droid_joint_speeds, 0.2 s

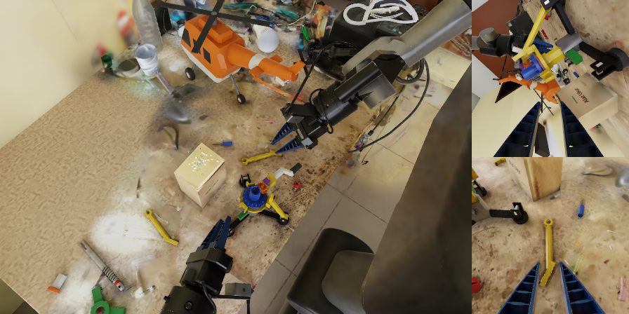R joints -20 -70 69 -98 -25 -3 -71, 295 -194 37, 43 57 -70, 80 -61 -1, 27. L joints 0 22 -4 -72 109 76 -34, 279 86 114, 22 -96 -19, 46 27 -84, 28. Camera 156 215 733, 27 -40 -88, -82 -57 0

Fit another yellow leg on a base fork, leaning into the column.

[-0.01, 0.00, 0.00, 0.00, 0.00, 0.00, 0.00, 0.72, 0.59, -0.59, 0.17, -0.86, 0.20, -0.73, -0.49, 0.72]
